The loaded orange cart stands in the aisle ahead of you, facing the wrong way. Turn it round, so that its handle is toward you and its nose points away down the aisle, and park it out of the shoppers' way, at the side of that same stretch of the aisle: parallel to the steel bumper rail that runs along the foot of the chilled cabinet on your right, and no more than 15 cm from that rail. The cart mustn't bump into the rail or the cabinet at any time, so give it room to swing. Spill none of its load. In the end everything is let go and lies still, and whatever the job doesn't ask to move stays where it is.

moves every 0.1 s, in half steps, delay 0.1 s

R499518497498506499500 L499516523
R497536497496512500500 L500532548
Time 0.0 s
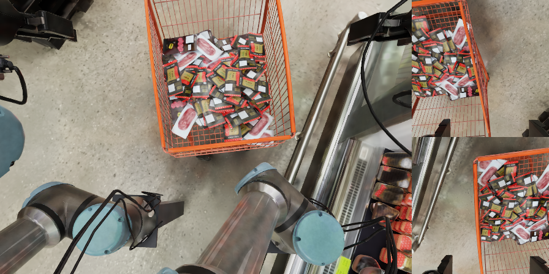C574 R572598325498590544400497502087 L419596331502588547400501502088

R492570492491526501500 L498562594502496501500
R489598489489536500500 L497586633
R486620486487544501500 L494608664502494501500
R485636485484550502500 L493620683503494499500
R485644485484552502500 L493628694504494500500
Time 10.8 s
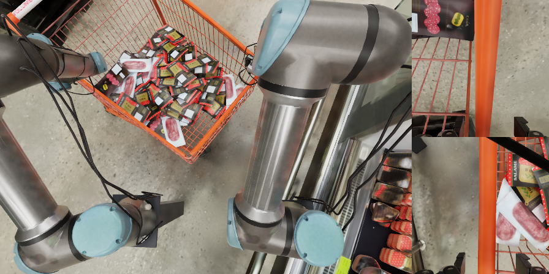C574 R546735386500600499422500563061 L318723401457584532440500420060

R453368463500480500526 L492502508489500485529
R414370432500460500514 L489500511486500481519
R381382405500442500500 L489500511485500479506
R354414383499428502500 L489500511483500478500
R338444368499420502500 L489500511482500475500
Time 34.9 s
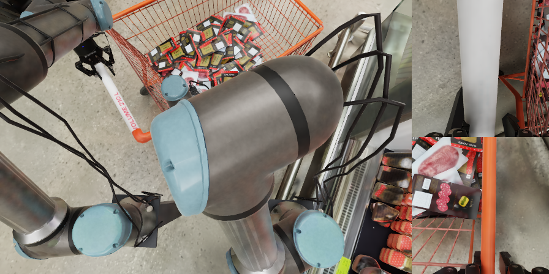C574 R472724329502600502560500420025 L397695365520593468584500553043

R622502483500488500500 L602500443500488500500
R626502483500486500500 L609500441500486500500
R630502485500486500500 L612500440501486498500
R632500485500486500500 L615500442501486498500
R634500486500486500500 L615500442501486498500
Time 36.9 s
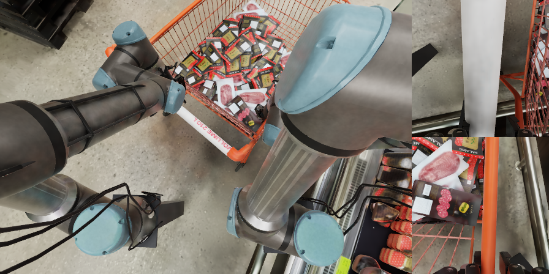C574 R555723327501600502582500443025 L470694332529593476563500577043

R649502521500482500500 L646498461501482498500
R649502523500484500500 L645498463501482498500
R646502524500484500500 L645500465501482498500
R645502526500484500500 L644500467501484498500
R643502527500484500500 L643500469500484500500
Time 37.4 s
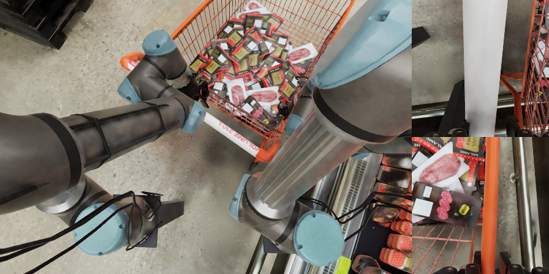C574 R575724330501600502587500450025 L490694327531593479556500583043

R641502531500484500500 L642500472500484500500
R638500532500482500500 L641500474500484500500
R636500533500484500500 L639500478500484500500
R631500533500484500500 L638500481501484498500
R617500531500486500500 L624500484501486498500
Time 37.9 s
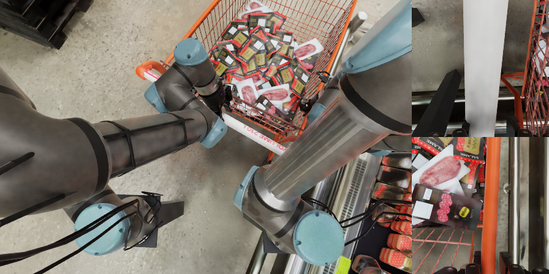C574 R597724335500600502591500459025 L512694323532593482549500587043

R603500528500488500500 L609500487501486498500
R580502522498490499500 L584500490500490500500
R560502516498492499500 L563500494500492500500
R538502512498494499534 L541500495500496500534
R523502507500498500534 L524500499500498500534
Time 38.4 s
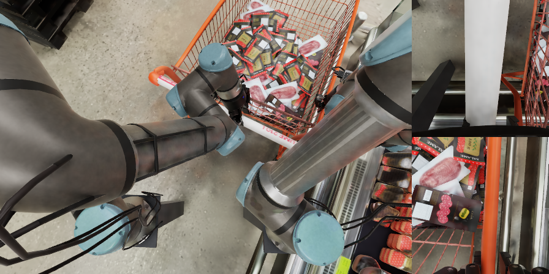C574 R609724339501600502593500463025 L525694321533593483544500590043

R514502504500498500534 L513500499500498500534
R508500501500500500534 L508500501500498500534
R502502501500500500522 L502500501500500500525
R502502501500500500507 L502500501500500500511
hold
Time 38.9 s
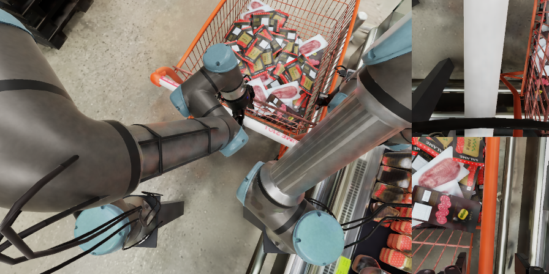C574 R611724339501600502593500464059 L527694321534593484543500590077

hold
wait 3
R500472500500500500528 L498474499500500500511
R498444499500500500528 L498448499500500500511
R497404497500500500528 L497406497500500500511
R496372494500500500528 L496374494501500498511
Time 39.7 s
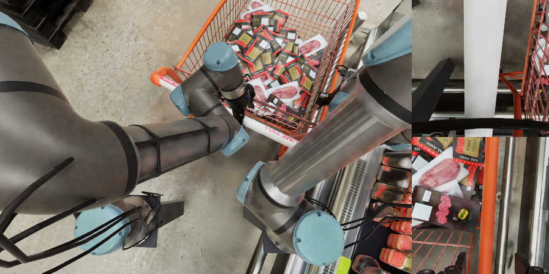C574 R611720339501600502593500464072 L527691321533593484543501590083

R491354481500500500515 L492352482501500498505
R486344472 L488342471
R474366444 L474366444
R460394418 L461392421
R458428418 L460426420
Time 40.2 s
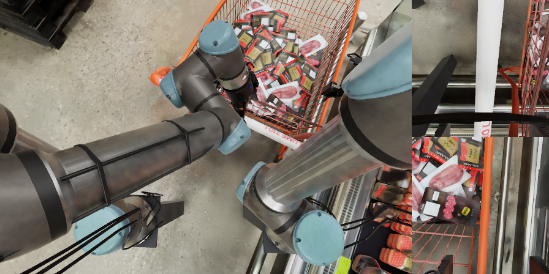C574 R609699335501600502593500464087 L526670316534593484543500590088

R461456423 L462456426
R470476446 L472476447
R482488466 L482488466
R489494480 L491494481
R494498489 L496498490
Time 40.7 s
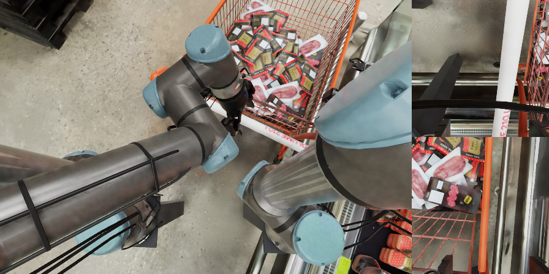C574 R605694327501600502593500464087 L522664308534593484543500590088

R496498494 L498500495
R497500497
hold
hold
L502500505
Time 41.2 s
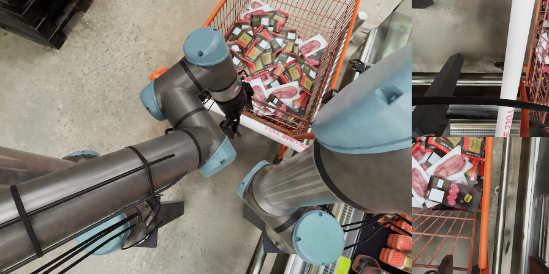C574 R604694326501600502593500464087 L521665307534593484543500590088

L503500503
L501500503
hold
hold
hold
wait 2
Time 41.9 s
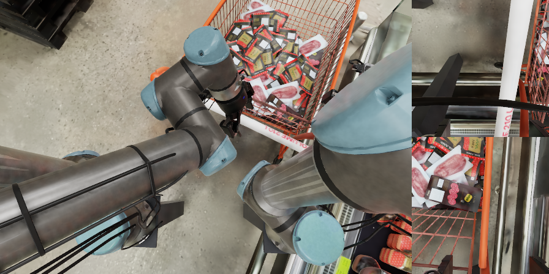C574 R604694326501600502593500464087 L521664307534593484543500590088

hold
hold
hold
hold
hold
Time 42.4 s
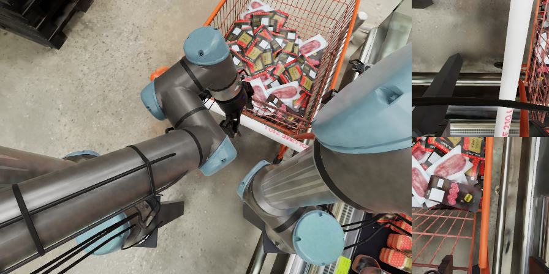C574 R604694326501600502593500464087 L521664307534593484543500590088

hold
hold
hold
hold
hold
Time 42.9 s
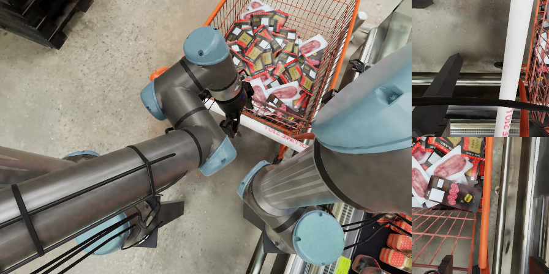C574 R605694326501600502593500464087 L521664307534593484543500590088

done
